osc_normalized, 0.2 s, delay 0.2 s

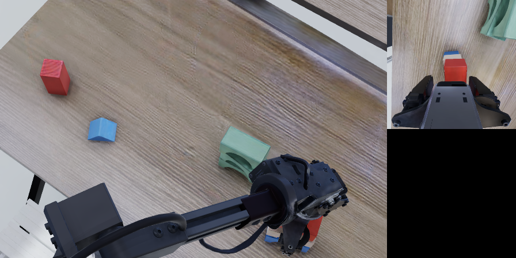R 236 -129 86, 0 0 -100, 98 21 0, 56. Camera 1 -132 848, 33 22 -92, 55 -83 0

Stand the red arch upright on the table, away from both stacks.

[-0.005, -0.003, -0.002, 0.000, 0.000, 0.000, -0.88]
